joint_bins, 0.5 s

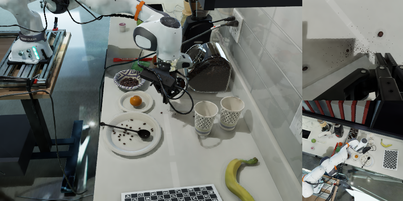R joints -38 67 0 -45 0 112 -89, 632 -485 58, 0 0 -100, -78 63 0, 7. Camera 505 -1374 808, 6 76 -64, 100 -7 0

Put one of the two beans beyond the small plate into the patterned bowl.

129 91 128 68 128 151 130 0
